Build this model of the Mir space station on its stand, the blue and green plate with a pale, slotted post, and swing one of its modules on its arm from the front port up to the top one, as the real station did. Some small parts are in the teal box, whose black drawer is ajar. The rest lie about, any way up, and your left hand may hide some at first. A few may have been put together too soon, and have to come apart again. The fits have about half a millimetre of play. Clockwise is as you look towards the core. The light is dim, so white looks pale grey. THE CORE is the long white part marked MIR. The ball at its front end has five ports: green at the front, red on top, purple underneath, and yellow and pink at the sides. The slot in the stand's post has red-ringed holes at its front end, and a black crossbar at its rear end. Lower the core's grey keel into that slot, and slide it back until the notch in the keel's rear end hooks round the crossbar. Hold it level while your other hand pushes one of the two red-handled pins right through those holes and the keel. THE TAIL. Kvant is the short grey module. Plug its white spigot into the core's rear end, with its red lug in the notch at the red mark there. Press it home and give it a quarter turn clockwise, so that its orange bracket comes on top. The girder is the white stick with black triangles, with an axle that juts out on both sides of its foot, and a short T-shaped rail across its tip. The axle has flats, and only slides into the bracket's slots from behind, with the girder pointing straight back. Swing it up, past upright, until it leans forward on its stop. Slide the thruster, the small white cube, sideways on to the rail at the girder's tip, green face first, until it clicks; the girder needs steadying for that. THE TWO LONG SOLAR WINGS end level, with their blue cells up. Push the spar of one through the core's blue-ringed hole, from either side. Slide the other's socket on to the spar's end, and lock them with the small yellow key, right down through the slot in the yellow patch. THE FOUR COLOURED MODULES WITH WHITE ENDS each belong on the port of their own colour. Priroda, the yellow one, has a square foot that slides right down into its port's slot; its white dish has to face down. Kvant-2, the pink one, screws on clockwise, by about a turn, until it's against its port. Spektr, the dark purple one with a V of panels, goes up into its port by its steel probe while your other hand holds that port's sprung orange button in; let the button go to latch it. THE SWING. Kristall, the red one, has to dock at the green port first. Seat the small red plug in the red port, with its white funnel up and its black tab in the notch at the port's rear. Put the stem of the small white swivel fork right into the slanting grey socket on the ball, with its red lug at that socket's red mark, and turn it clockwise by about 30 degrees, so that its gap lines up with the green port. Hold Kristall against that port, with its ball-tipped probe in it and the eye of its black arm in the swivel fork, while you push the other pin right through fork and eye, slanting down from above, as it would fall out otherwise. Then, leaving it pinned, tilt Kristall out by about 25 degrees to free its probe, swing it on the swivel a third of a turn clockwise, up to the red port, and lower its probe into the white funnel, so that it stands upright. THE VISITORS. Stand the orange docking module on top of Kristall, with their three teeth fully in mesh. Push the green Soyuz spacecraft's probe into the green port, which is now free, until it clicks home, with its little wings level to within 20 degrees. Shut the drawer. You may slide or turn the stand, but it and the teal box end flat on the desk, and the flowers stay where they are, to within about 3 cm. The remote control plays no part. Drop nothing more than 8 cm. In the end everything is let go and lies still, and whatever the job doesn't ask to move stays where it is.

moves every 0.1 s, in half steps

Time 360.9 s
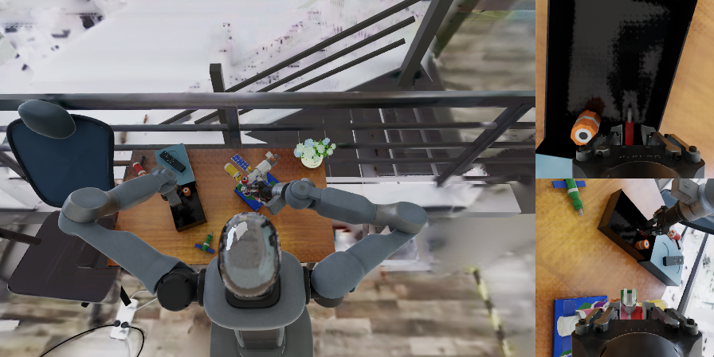C561 R481785393439568541452428550029e614740341 L390839410488597522415501448026e369704334

L501508506
L499508506
L499508506
L501506506
L502502504500502500473
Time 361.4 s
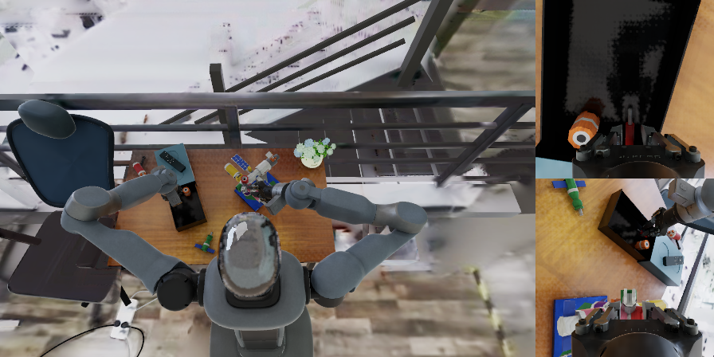C561 R481785393439568541452428550029e614740341 L389841411488597522415501448026e369705335

L504500502500502500473
L502500500500500500484
L502498500500500500489
L502498500500500500489
L502498500500500500489
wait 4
R495490495509496511500 L502470500
R489480493518490522500 L502442500
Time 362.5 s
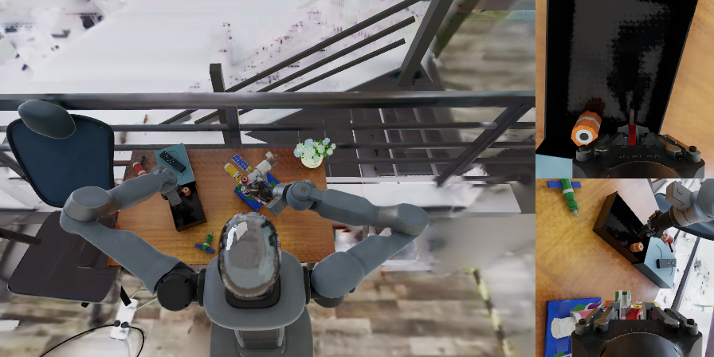C561 R480783393435563542455423545029e616741338 L390837411488597522414501448011e368704334

R491482487519490524500 L502430502
R489482487519490524500 L504432496500500496490
R490484485519488524500 L523440489508504487490
R491484487517490524500 L540442487515506478490
R497494492511494513500 L536466486510506483490
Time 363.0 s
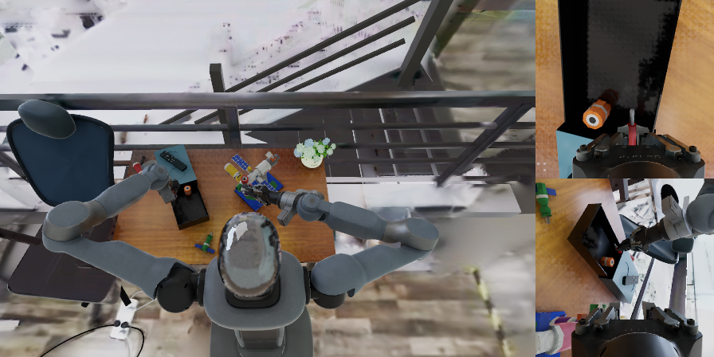C561 R477778390420540544469409526029e622743326 L394823409497596526414511450011e363701321

R497494494511494513500 L540466489510506481490
R493484495516492520500 L550458486513508475490
R498496498510496515500 L538466488512506479490
R498496498510494515500 L540468485510508479490
R495486493516492520500 L548458481513510475490
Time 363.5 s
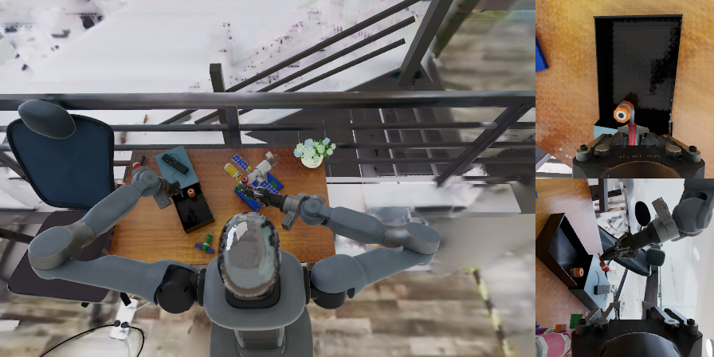C561 R474773388411520542484402511029e623745323 L405813406517592536415532459011e355710303

R500496498511496513500 L540466487510506479490
R498494498511494513500 L544466485510506479490
R493484495516492520500e495528495 L550458482515508476490
R496494498510494515500e495528495 L542466485512506479490
R496494498510494515500 L540464487510506479490
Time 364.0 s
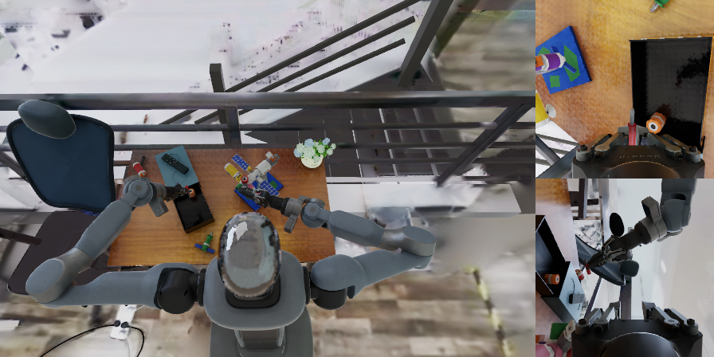C561 R473770386407502537498400499029e622750321 L416804401537582543421552468011e353728287

R494482497516492520500 L546454485515508476490
R496494500510494515500 L538464488512506481490
R496494500510494515500 L540464487512506479490
R491486495516492520500 L548454483515508474490
R494494497512494516500 L538466486510506479490e510530469
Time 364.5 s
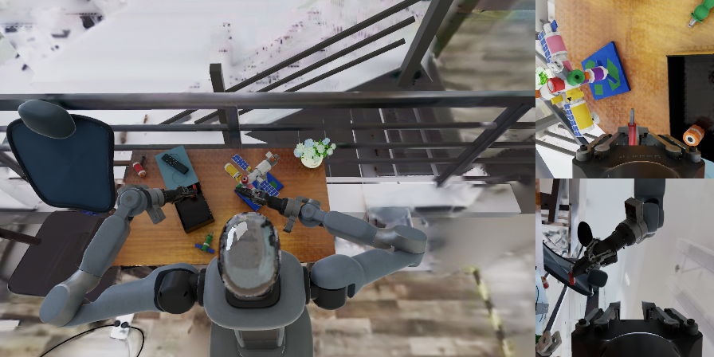C561 R471766384406483529514402487029e620756324 L426795398553569549430569479011e355745276

R473494511505498507500 L540462487510508481490e507514473
R448486518504498504500 L546458481513508477490
R456482513504498504500 L536470484510506481490
R485494510 L538468484510506479490
R499500506e496508496 L546456481513508473490e511512471
